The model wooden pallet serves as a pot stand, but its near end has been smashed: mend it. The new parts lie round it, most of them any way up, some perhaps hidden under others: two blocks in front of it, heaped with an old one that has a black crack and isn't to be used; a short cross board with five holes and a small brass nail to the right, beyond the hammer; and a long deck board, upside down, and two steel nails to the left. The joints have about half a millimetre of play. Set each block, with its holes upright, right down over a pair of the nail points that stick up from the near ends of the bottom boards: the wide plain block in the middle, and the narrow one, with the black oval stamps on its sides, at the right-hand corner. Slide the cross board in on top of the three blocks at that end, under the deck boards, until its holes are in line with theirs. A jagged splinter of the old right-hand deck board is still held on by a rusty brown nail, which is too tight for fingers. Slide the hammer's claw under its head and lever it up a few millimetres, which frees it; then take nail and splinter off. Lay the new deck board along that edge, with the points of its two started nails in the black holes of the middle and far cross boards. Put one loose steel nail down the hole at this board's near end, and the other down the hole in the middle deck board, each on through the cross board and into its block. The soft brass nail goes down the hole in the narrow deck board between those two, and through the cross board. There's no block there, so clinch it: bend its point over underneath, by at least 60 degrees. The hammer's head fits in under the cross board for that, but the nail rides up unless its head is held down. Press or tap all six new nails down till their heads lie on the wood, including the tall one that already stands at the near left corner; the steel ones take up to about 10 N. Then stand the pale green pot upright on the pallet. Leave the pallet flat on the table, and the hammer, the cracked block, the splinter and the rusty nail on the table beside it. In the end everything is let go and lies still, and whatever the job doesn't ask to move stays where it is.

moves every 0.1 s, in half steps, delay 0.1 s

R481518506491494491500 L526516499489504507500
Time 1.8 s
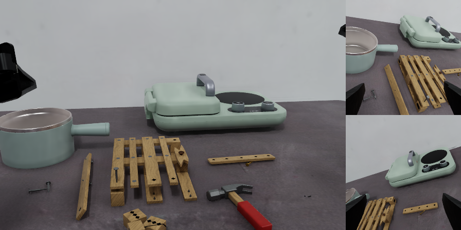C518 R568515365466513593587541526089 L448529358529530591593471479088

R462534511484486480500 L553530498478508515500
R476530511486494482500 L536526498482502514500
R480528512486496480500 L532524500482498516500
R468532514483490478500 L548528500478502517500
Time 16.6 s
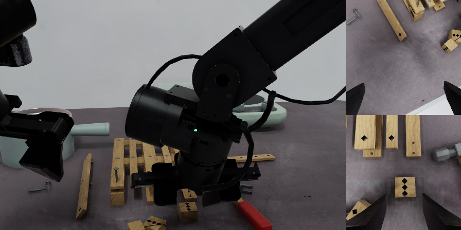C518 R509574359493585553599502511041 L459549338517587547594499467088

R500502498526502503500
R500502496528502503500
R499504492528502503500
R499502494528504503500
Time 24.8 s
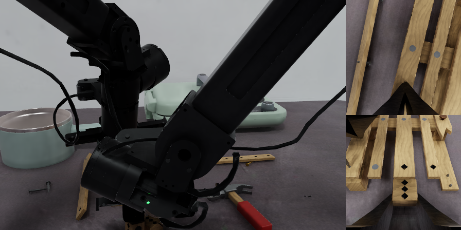C518 R496578369491557582599499512026 L478571386489592537593497536000

R495494511 L496522485492500503500
R492494513499500506490 L496522485492500503500
R494494519499502508490 L496522487492500503500
R492494517499502508490 L496522485490500503500
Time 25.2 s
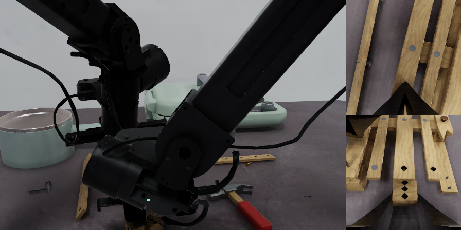C518 R497578369491557581599496514026 L478571387489592537593497536000

R492494517501502508490 L496522483490500501500
R491494521501504508490 L498522484490500501500
R491496525501504510490 L498522484490500501500
R491498525501504510490 L498522482490502501500
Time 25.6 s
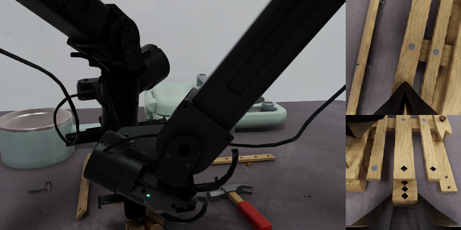C518 R497578372491557581599496514026 L478571387489592538593496536000

R500500500500500500490 L500522480488502501500
R500500500 L500522480488502501500
L501522478488502501500
R496496503 L501522478488502501500
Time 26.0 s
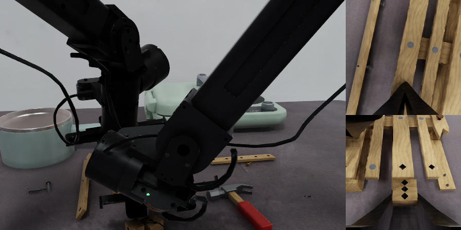C518 R497579372492558581599494514026 L478571388488591539593496536000

R494494503501502506490 L501522478488502501500
R494494503501502506490 L501522478488502501500
R492490503503500510490 L500522480488502501500
R490486503502498514490 L500522480488502501500
R490484503502496516490 L501522478488502501500
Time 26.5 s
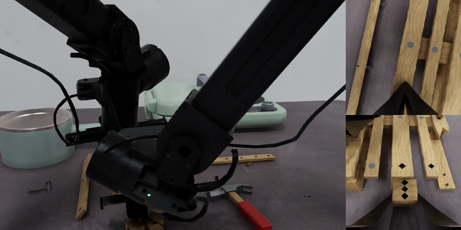C518 R497579372492558581599494514026 L478571388488591539593496536000

R486480502502496516490 L501522478488502501500
R486482502502498514490 L500522480488502501500
R487482504503500512490 L500522480488502501500
R489484511503500510490 L501522478488502501500
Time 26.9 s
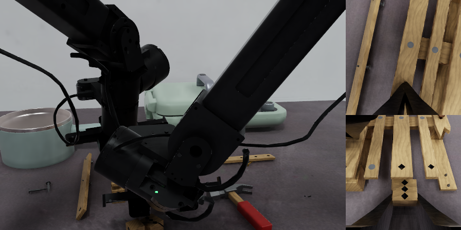C518 R497578372488558581599498516026 L478571388488591539593496536000

R486484514503502508490 L501522478488502501500
R486484512503502510490 L500522480488502501500
R486484518503502510490 L501522478488502501500
R483484524503502512490 L501522478488502501500
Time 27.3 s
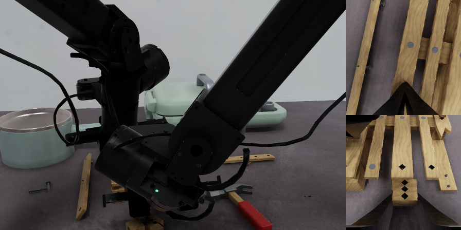C518 R497578372487558580598497517026 L478571388488591539593496536000

R485484522503502512490 L501522478486502500500
R500500500500500500490 L501522478486502500500
R500500500 L501522476486502500500
L501520478488502499500
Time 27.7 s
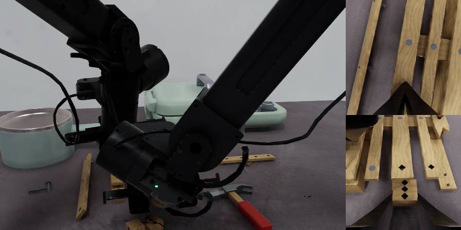C518 R497579374487559580598497518026 L478571388488591539593497537000

R496496501 L501520478488502499500
R496494501 L501520478486502500500
R496494501 L501520478486502500500
R496494501 L501520478488502499500
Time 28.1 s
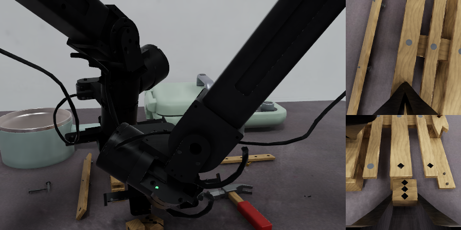C518 R497579374488559580598496518026 L478571388488591539593497537000

R496494501 L503520478488502499500
R496496501 L503520478488502499500
R496496501 L501520478486502500500
R494492499501500506490 L501520478486502500500
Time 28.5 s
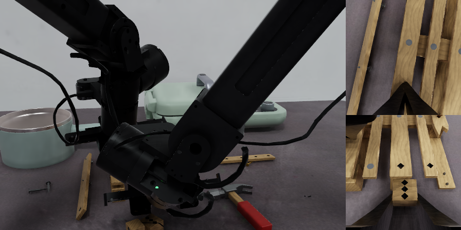C518 R497579374488559580598496518026 L478571388488591539593497537000

R492490497501502506490 L501520478488502499500
R493488495503502508490 L501520478488502499500
R493486495503502508490 L503520478488502499500
R491484495503502508490 L503520478486502500500
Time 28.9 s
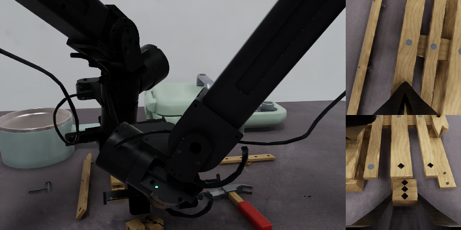C518 R497578374487559580599498517026 L478571388488591539593497537000

R493484495503502506490 L501520478486502500500
R495486495503502504490 L501520478488502499500
R496488498503502504490 L501520478488502499500
R497490506 L503520478488502499500
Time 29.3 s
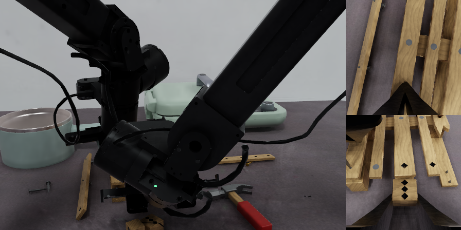C518 R496578373486559580599500517026 L478571388488591539593497537000

R496490514 L503520478488502499500
R497490512 L501520478488502499500
R495492511 L501520478488502499500
R492492513 L501520478486502500500
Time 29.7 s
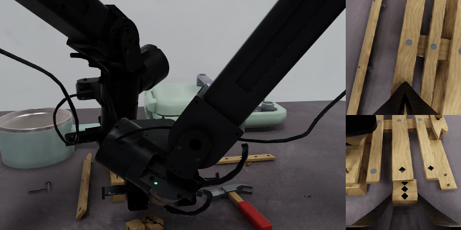C518 R496577374487558580599501516026 L478571388488591539593496537000

R491492511 L503520478486502500500
R490492513 L503520478488502501500
R492494515 L501520478488502499500
R492496515 L501520478488502499500
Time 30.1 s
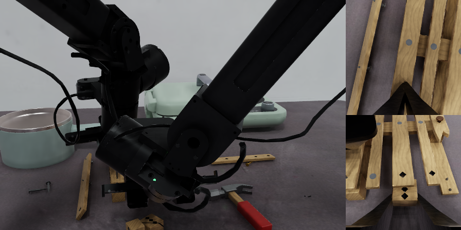C518 R496577376487558580599501516026 L478571388488591539593497537000

R490498513 L501520478488502499500
R491498507 L501520478488502499500
R494496501 L501520478486502500500
R494500499 L503520478486502500500
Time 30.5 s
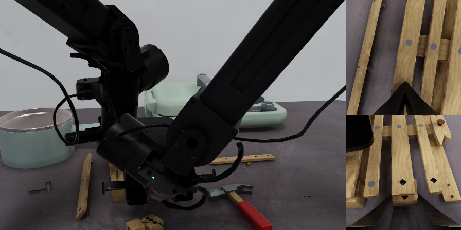C518 R496578378487558581599501516026 L478571388488591539593497537000

R496504498 L501520478488502499500
R497506496 L501520478488502499500
R497508494 L503520478488502499500
R497512496 L503520478488502501500
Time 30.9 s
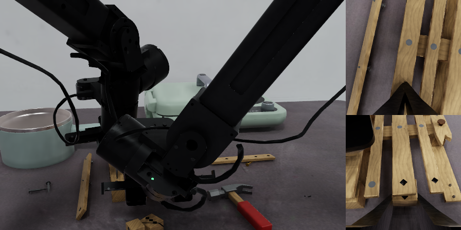C518 R495578378486557581599502515026 L478571388488591539593497537000

R497514496 L501520478488502501500
R499514494 L501520478488502501500
R499512494 L501520478488502501500
R499512492 L501520478488502501500
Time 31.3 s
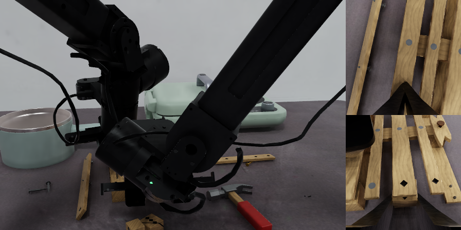C518 R495578379487555582599502515026 L478571388488591539593497537000

R499512492 L501520478488502501500
R499512492 L501520478488502501500
R499512492 L501520478488502501500
R499510494 L501520478488502501500
R497510494 L501520478488502499500
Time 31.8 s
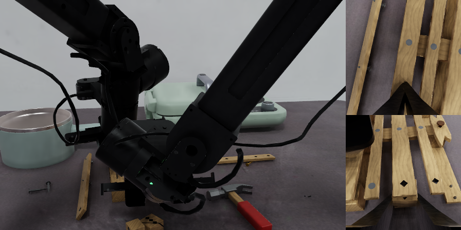C518 R495578379487555583599502514026 L478571388488591539593497537000

R497510494 L501520478488502501500
R497504494 L501520478486502500500
R499500494 L501520478486502500500
R499498496 L501520478488502499500
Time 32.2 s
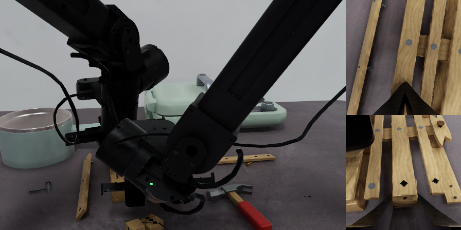C518 R495578379487555583599503514026 L478571388488591539593497537000

R499494496 L501520478488502499500
R499490496 L501520478488502499500
R499488496 L501520478486502500500
R498490500 L501520478486502500500
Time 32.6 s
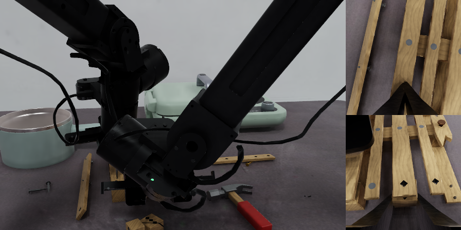C518 R495578379486557581599502515026 L478571388488591539593497537000

R496492503 L501520478488502499500
R496494503 L503520478488502499500
R496498501 L503520478488502499500
R498502500 L501520478488502501500
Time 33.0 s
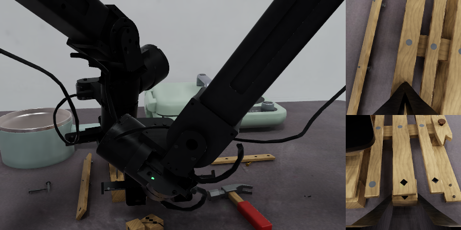C518 R495578378486557581599502516026 L478571388488591539593497537000

R498506500 L501520478488502501500
R498508500 L501520478488502501500
R496512500 L501520478488502501500
R496512500 L501520478488502501500
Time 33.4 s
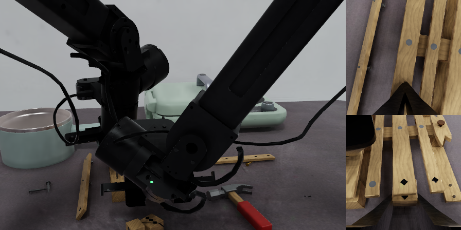C518 R495578378487556582599502515026 L478571388488591539593497537000

R498512500 L501520478488502501500
R498510500 L501520478488502501500
R498512498 L501520478488502501500
R498512498 L501520478488502501500
R498512498 L501520478488502501500
R498512498 L501520478488502501500
R498512498 L501520478488502501500
R498508500 L501520478488502501500
R498504500 L501520478488502501500
R498500500 L501520478488502501500
R496496500 L501520478488502501500
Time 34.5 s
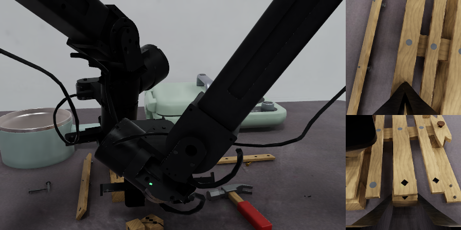C518 R495578378487555582599502515026 L478571388488591539593497537000

R498492502 L501520478488502501500
R498488502 L501520478488502501500
R498490504 L501520478488502501500
R497492508 L501520478488502501500
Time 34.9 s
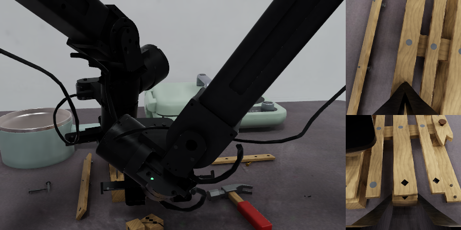C518 R495578378486557581599502516026 L478571388488591539593497537000

R497494508 L501520478488502501500
R499498506 L501520478488502501500
R500502504 L501520478488502501500
R500506504 L501520478488502501500
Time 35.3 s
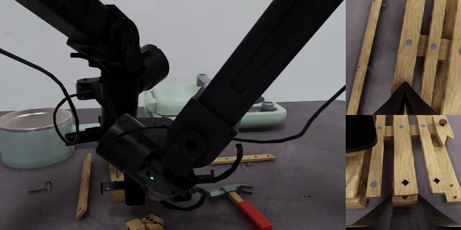C518 R495578378486557581599502516026 L478571388488591539593497537000

R500508504 L501520478488502501500
R500512502 L501520478488502501500
R502512502 L501520478488502501500
R502512500 L501520478488502501500
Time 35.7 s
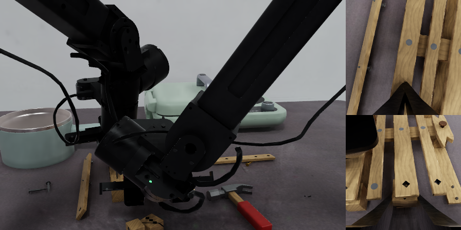C518 R495578379486555582599502515026 L478571388488591539593497537000

R500510500 L501520478488502501500
R500510500 L501520478488502501500
R500510500 L501520478488502501500
R500510500 L501520478488502501500
R500510500 L501520478488502501500
R500510500 L501520478488502501500
R500506500 L501520478488502501500
R500502500 L501520478488502501500
R500500500 L501520478488502501500
R500496502 L501520478488502501500
R502492502 L501520478488502501500
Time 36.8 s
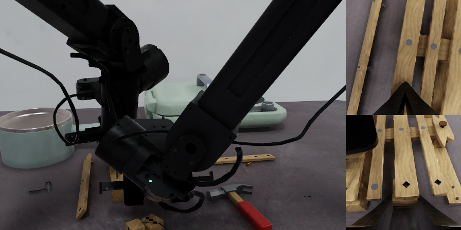C518 R495578379486555582599503515027 L478571388488591539593497537000

R501488504 L501520478488502501500
R503490504 L501520478488502501500
R503492506 L501520478488502501500
R503494506 L501520478488502501500
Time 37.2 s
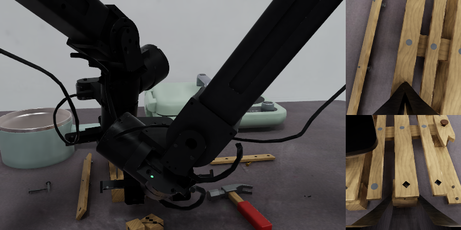C518 R495578379485558580599503516027 L478571388488591539593497537000

R503498504 L501520478488502501500
R504502502 L501520478488502501500
R506506503 L501520478488502501500
R503508504 L501520478488502501500
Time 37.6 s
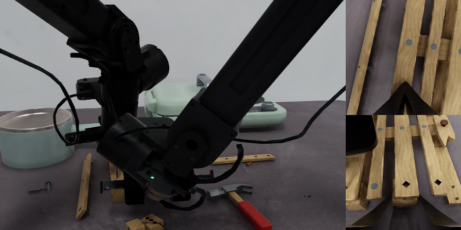C518 R495578379485557581599503516027 L478571388488591539593497537000

R503510504 L501520478488502501500
R504510502 L501520478488502501500
R502510500 L501520478488502501500
R502510500 L501520478488502501500
